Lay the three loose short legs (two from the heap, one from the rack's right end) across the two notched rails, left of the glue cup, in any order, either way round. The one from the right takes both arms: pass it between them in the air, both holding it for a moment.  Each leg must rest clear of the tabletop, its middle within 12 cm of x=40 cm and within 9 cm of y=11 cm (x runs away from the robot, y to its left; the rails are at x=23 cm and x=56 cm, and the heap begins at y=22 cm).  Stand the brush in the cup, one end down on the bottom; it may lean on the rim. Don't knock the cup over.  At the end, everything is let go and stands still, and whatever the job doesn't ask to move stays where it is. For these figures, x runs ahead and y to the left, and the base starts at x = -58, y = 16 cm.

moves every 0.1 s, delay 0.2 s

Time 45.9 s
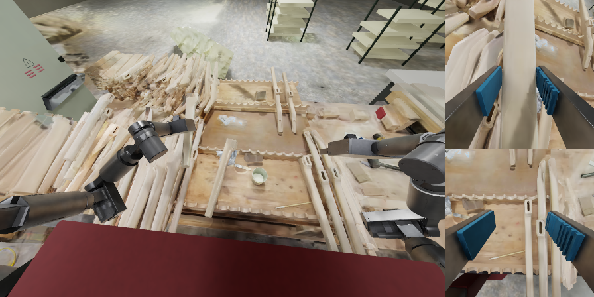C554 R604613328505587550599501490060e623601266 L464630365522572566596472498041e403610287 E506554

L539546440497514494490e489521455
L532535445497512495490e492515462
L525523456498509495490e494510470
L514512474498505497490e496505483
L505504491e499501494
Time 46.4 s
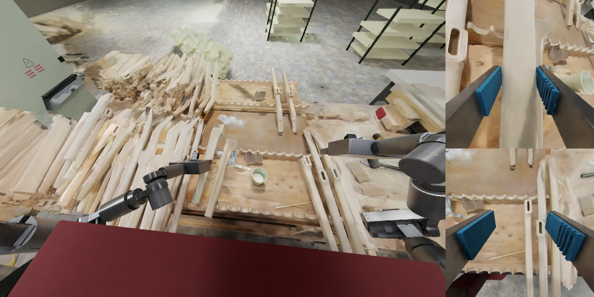C554 R604613328505587550599501490060e623601266 L483652336544571555590463477041e398621267 E506554

hold
hold
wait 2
L500506499
L500512499
L500514500e505505484
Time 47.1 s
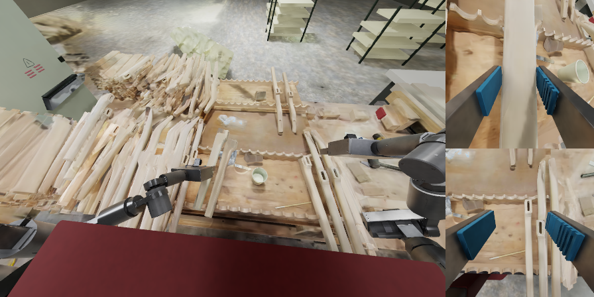C554 R604613328505587550599501490060e623601266 L485653334546571554589461475041e398622263 E506554

L500514499500501500490e507505481
L500510499
L500510499
L500513500
L500514500e505503488
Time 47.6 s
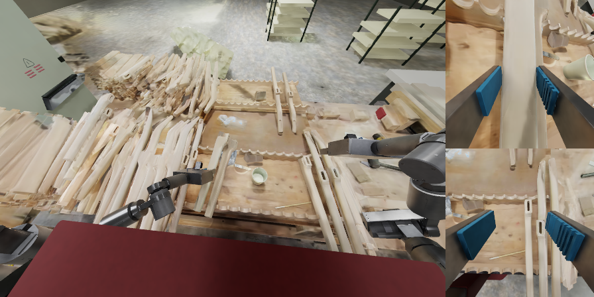C554 R604613328505587550599501490060e623601266 L485660334546571553589462475041e399624257 E506554

L501513499500501500490e506503487
L501510498
L500509500
L500510500
L500506500500501500514
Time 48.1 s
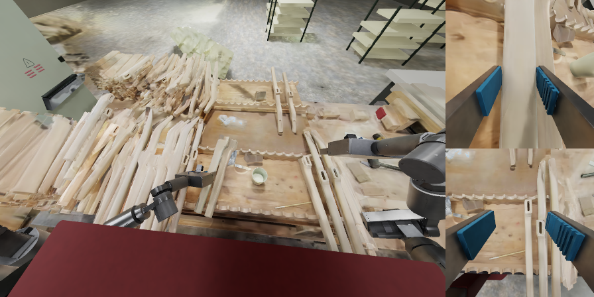C554 R604613328505587550599501490060e623601266 L485667334547571553588462474041e400625253 E506554

L500502500500500500512
L500501499500500500509e504501495
hold
hold
hold
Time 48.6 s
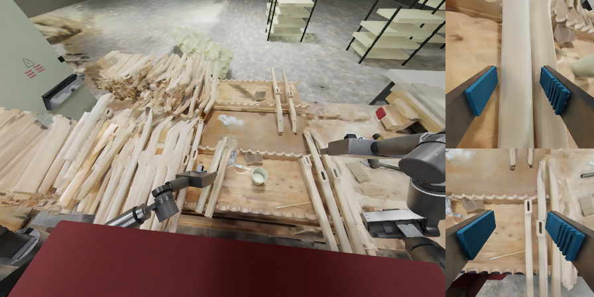C554 R604613328505587550599501490060e623601266 L485668334547570554588462473052e400625253 E506554

L494487501499499500500
L488474503498498500500
L490471504497497501500
L492473505495495503500
L497476507493493504500
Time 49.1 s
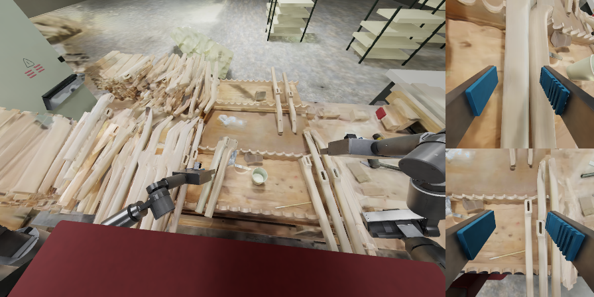C554 R604613328505587550599501490060e623601266 L481660335545572553589462476052e403624256 E506554

L501479508492491505500
L505479508491490505500e549492524
L507479508490489505500e550486528
L508478508489488505500
L507478509489489506500
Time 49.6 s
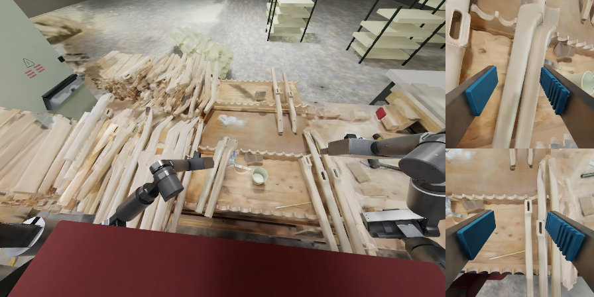C554 R604613328505587550599501490060e623601266 L482648339529583547595468498052e420619269 E506554

L508479509489489506500
L508479508490489506500e525466539
L508477509490489505500e519462540
L506478509490489506500
L506479509490489506500
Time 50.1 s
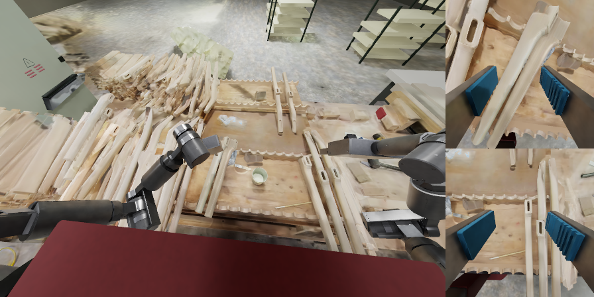C554 R604613328505587550599501490060e623601266 L485637344510594533595481525052e438603287 E506554

L507479509489489506500
L507478508489489506500e502438540
L506477509490489506500
L504485506495494503500
L499495503
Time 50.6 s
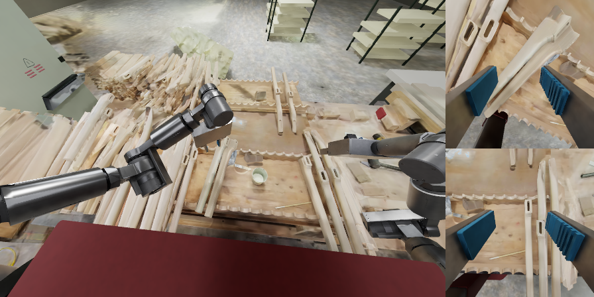C554 R604613328505587550599501490060e623601266 L489626348493599513588500548052e444579304 E506554

hold
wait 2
R500503500e500502497
R500514499500500502500e501509488
R500528496500501503500e502517474
R502539492499502503500e503522463
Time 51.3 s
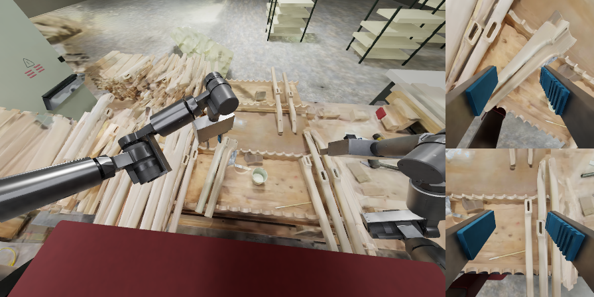C554 R604616328503587550599502490060e623603261 L490624349494599513587499548052e445571307 E506554

R504546487499501503500e503523454
R506551481e503522444
R508552476e503517439
R509550472500501499500e503511437
R510545468499500498500e503504439
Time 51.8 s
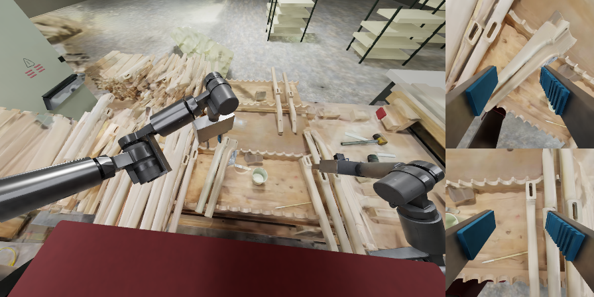C554 R607640321501587550599506488060e624612238 L490624349494599513588499548052e445571307 E506554

R509537468499498497500e503499445
R507530471500498497500e502495453
R504521477500498498500e502494464
R503512486e501496481
R501505495e500498493
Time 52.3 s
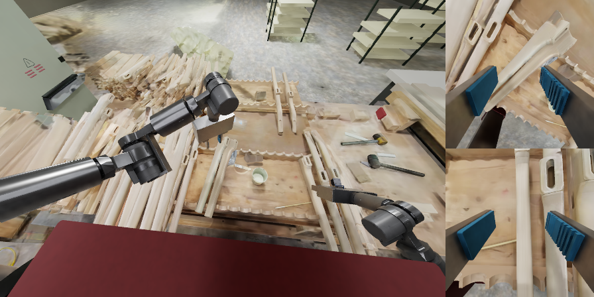C554 R611658306504587550599501490060e625614213 L490624349494599513588499548052e445571307 E506554

hold
hold
hold
hold
R500500500500500500487
R500499500500500500487
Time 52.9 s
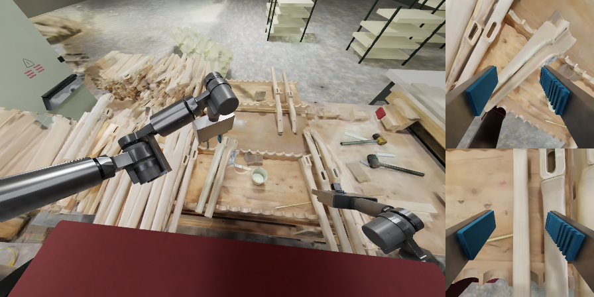C554 R611659305504587550599501490060e626613209 L490624349494599513587499548052e445571307 E506554

R500499500
R500500500
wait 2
R500506500
R500512500
R500513500
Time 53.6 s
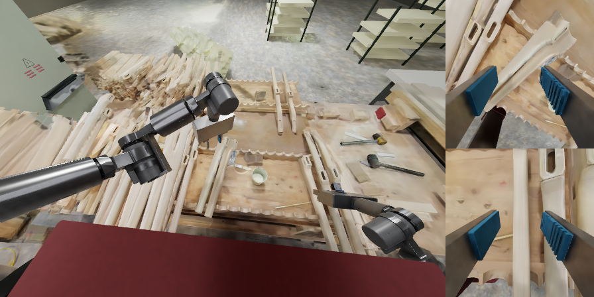C554 R611659306504586550599501490048e626613209 L490624349494599513587499548052e445571307 E506554

R499513500e506495496
R499511500e508494498
R500511500
R500512500
R500513499
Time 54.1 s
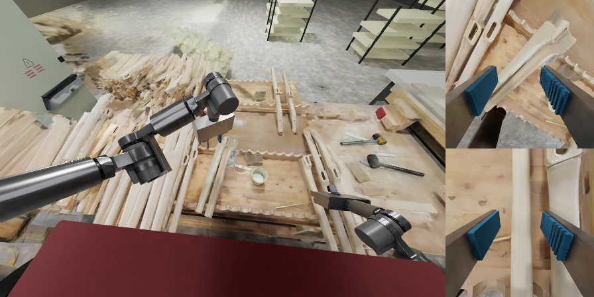C554 R611666306504586550600501490048e627612207 L490624349494599513587499548052e445571307 E506554

R500514499
R500510500
R499509500
R499510501
R499506500500500500460e504498501
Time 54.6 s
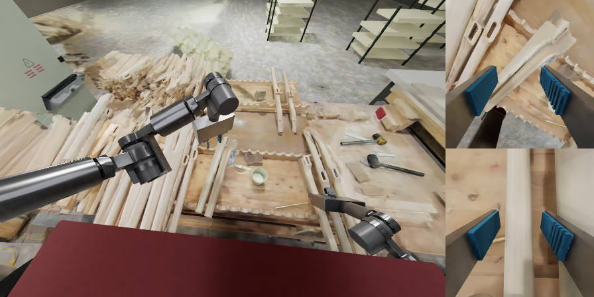C554 R612672305504586550600501490048e626612206 L490624349494599513587499548052e445571307 E506554

R500501500500500500460e505497501
R500500500500500500472
R500500500500500500472
R500500500500500500472
R498485500
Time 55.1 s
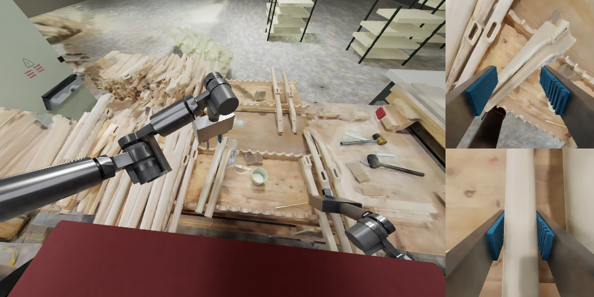C554 R611675305504586550600501490029e626612206 L490624349494599513587499548052e445571307 E506554

R495470501
R492467503
R490468504
R485469507501499500490
R481470510
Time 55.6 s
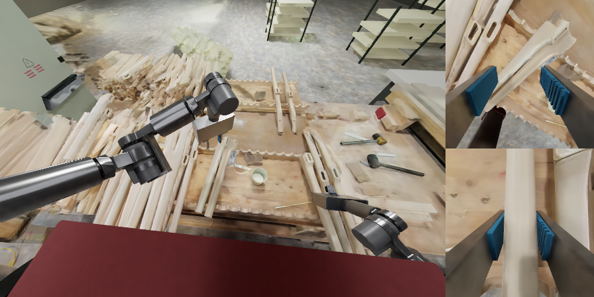C554 R608662305504587549600500490029e626613211 L490624349494599513588499548052e445571307 E506554

R475472513502500500490
R472472517503500500490
R469473518503499500490
R468473519503499500490e470509541
R466473519503499500490e466507541
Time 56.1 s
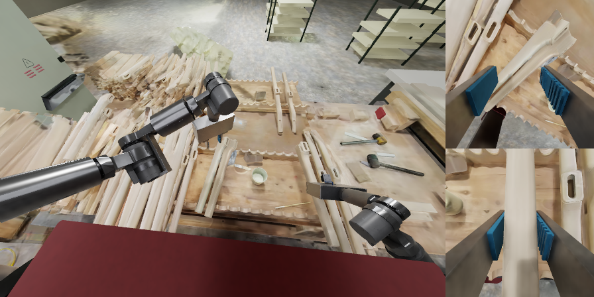C554 R595647313504585552600500491029e619616228 L490624349494599513587499548052e445571307 E506554

R465473519503500500490
R480484511
R495494504
hold
hold
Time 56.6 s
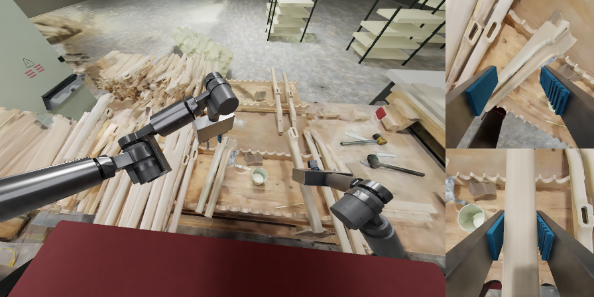C554 R582637320504583555600501492029e608618244 L490624349494599513587499548052e445571307 E506554

R493502503500498500490e497500502
R473505510499495501490e489500509
R448508517499490503490e479498519
R426510522499485503490e470496524
R410510522499483502490e462493529
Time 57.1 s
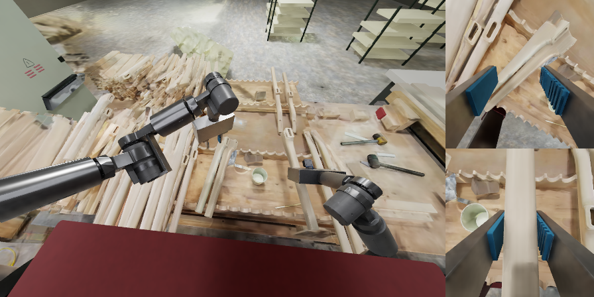C554 R571639324498584554600503499029e602617248 L490624349494599513588499548052e445571307 E506554

R401506519500481502490e458489531
R399502514501481501490e456485529
R405500508502482500490e456482526
R416498504503484499490e460481521
R432497501503487498490e465481516
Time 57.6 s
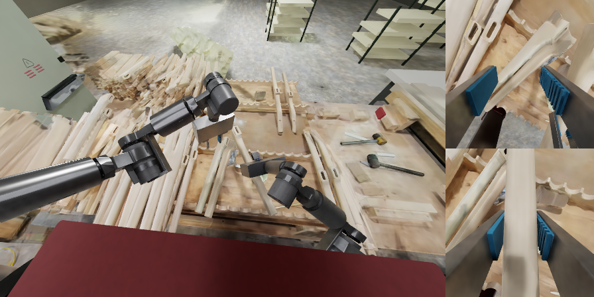C554 R520643333478584550594505533029e583612262 L490624349494599513587499548052e445571307 E506554

R449496500503490498490e473484511
R471497500502494499490e484490506
R490498499e495496502
hold
hold
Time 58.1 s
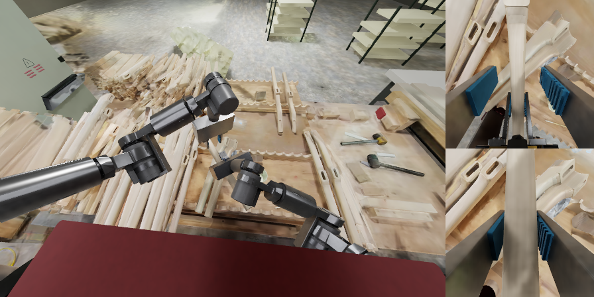C554 R498642333472582550588501548029e570605268 L490624349494599513587499548052e445571307 E506554

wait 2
R501487501
R502473502
R501470502500501500490e502482521
R501472501e504479523
R502481502
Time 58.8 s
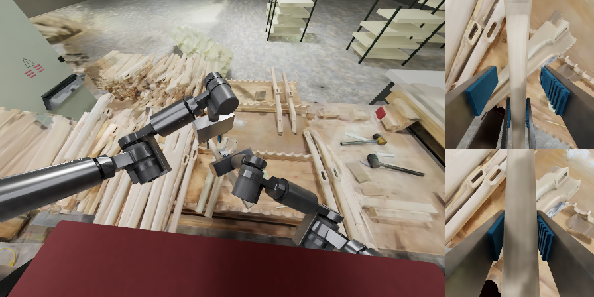C554 R498633333472582549588502547028e570602271 L490624349494599513587499548052e445571307 E506554

R501488502
R500494500
R500498500e504495505
Re504496505
hold
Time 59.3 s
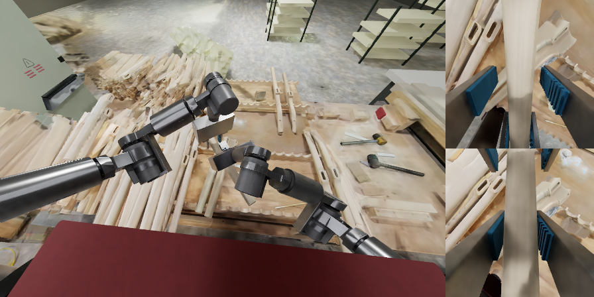C554 R498627333472582550588501547028e570597277 L490624349494599513587499548052e445571307 E506554

L500500500500500500460
L500500500500500500460
L500500500500500500471
L500500500500500500472
L500500500500500500472
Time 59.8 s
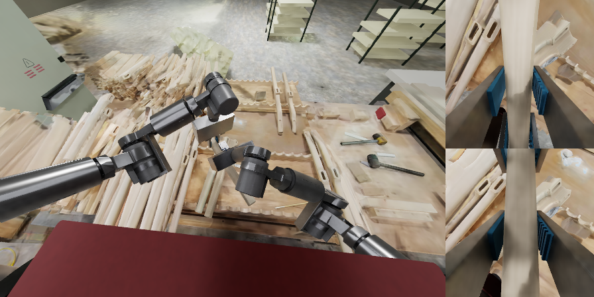C554 R498627334473582550588501547028e571596278 L490624349493599513587499548029e445571307 E506554

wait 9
R500500500500500500517
R500500500500500500517
R500500500500500500512
hold
hold
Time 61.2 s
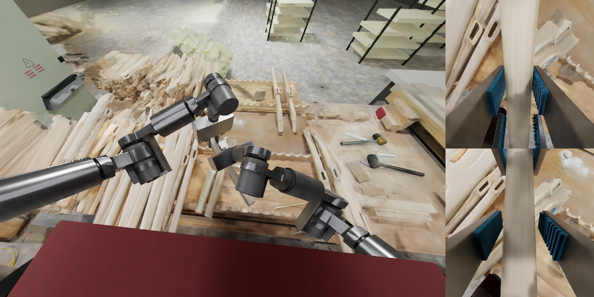C554 R498626334472582550588501547043e571596278 L489625349493599512587500549029e445571307 E506554

hold
R505487493500502501500
R510475486499503501500
R513476488497505502500
R515479491495507504500e506489510
R517483496493510505500e508489511
R518485499493512506500
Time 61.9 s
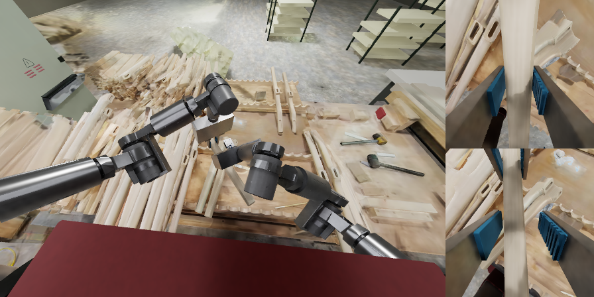C554 R503616329473583548591507540043e571594280 L489625349493599512587500549029e445571307 E506554

R519486500492513507500
R519487500491513507500
R519488501491514507500e508491508
R518487501492514507500e510490509
R519487501492513507500
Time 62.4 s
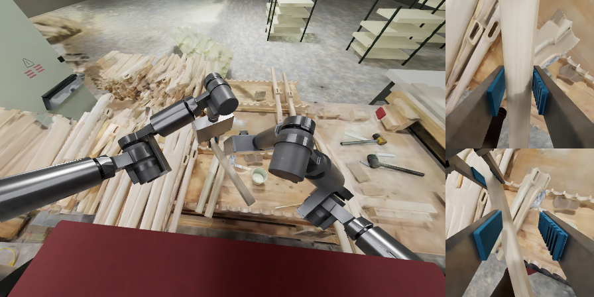C554 R513609329473587541596523514043e573590283 L489625349493599512587500549029e445571307 E506554

R519487501491513508500
R519488501491514507500
R519487501491514507500
R511493500495507504500e510493506
R503498500e509496504
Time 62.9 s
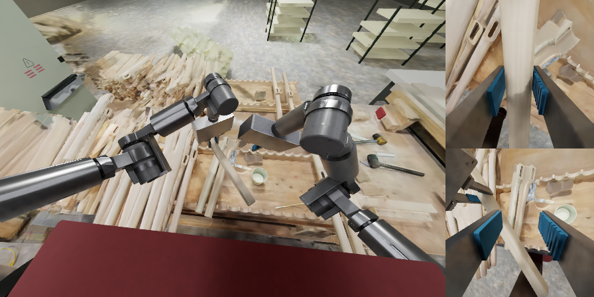C554 R524602329471590534592536483043e576587286 L489625349493599512587500549029e445571307 E506554

hold
hold
hold
L499502501500502500490e498501500
L497506503500507500490e494505502
L495512506500512499490e489509503
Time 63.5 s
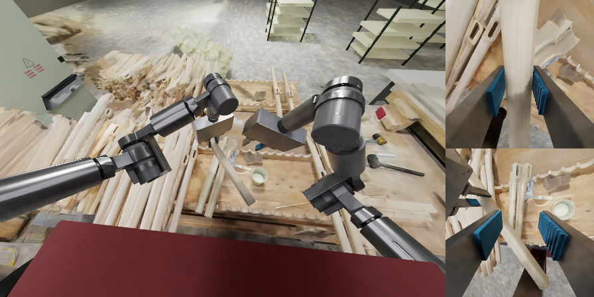C554 R525602329471590533591536482043e578586287 L489625349493599512588500548029e443572307 E506554

L492518508500516499490e484512503
L489522509500520500490e480514503
L487524508500523500490e478515503
L486525507500523500490e476516502
L486525505501523501490e476515501
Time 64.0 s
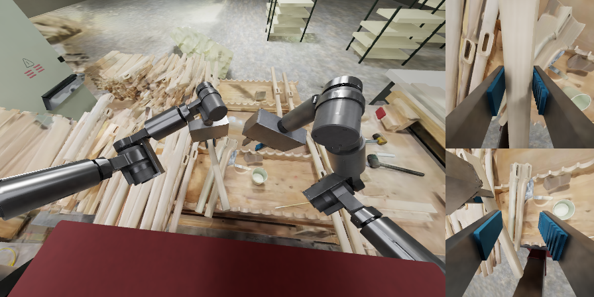C554 R525602329471590533591536482043e578586287 L485635353498599514599500515029e436578308 E506554

L486523503501521501490e477514500
L488520501500518500490e480512499
L492515500500514500490e485509499
L494509500500508501490e491505499
L498503500e496502500
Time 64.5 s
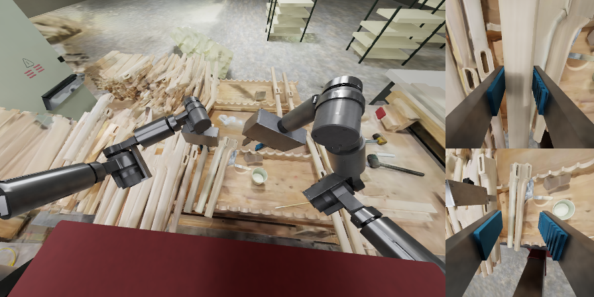C554 R525602329471590533591536482043e578586287 L478646355503599515597501477029e426584309 E506554

hold
hold
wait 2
L500506500
L500512500
L499514500
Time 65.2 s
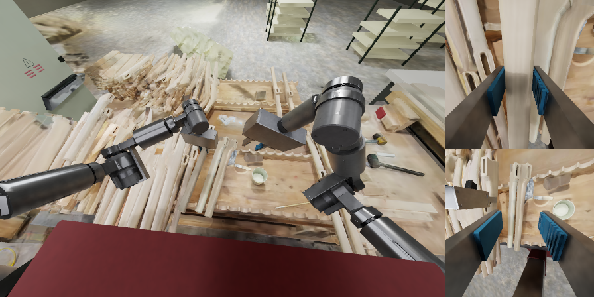C554 R525602329471590533591536482043e578586287 L478647355503599515597501475029e424585308 E506554

L500514499
L500514500e504512492
L500514500500499500490e505513491
L500512499
L500512499
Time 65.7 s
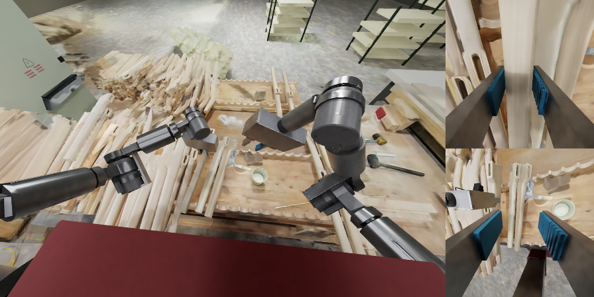C554 R525602329471590533591536482043e578586287 L477655355502599514597501475029e425589306 E506554

L500513500
L500514500
L500514500
L500514500
L500514499500499500490
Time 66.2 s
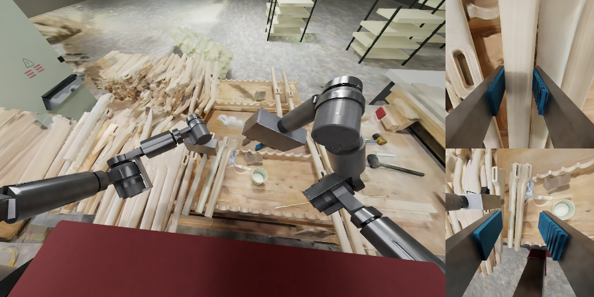C554 R525602329471590533591536482043e578586287 L477662355503599514597501476029e426592304 E506554

L500512499e503508494
L500512500e503507494
L500514500
L500510500
L500504499500500500514
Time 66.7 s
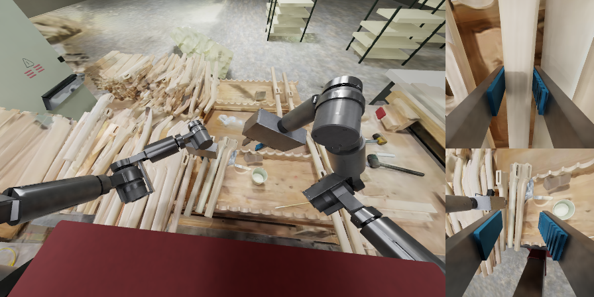C554 R525602329471590533591536482043e578586287 L477669355502599514597501477029e427594302 E506554

L500501499500500500512
L499500500500500500508
hold
hold
hold
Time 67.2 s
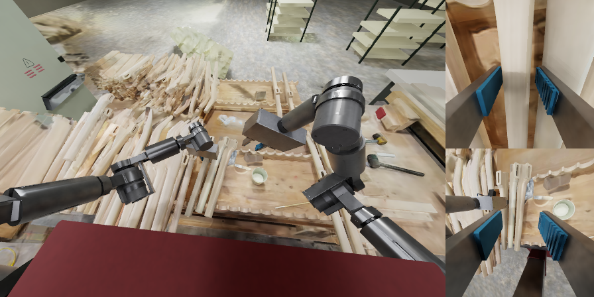C554 R525602329471590533591536482043e578586287 L478670355503599515597501477041e427594302 E506554

L498485500
L495469501500499499500
L489466504501498498500
L484467505502497498500
L477467506502496497500
L472467508502496495500
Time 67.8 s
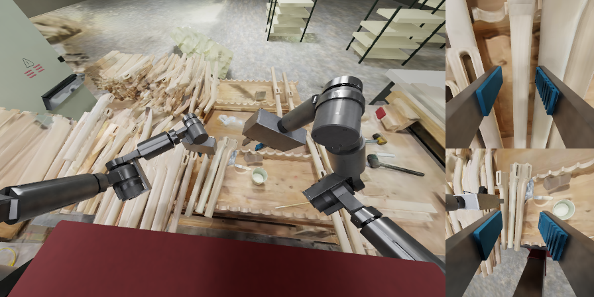C554 R525602329471590533591536482043e578586287 L475656356506598517598498479041e421594303 E506554

L467469510503496495500
L465468510504495495500
L464468510503494494500
L464469510503495494500
L480483506502497497500
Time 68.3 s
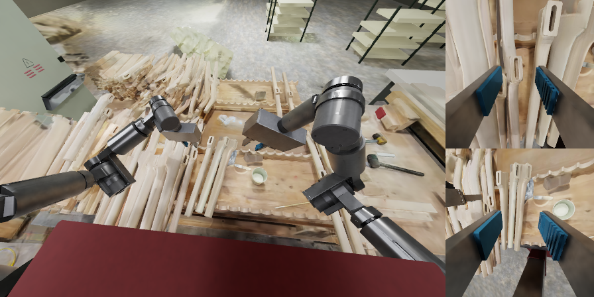C554 R525602329471590533591536482043e578586287 L458638361514596523598489487041e407593305 E506554

L494496502
hold
hold
R503505501499502501500e502504498
R514520502493508504500e509515493
R530539502487517508500e518528484
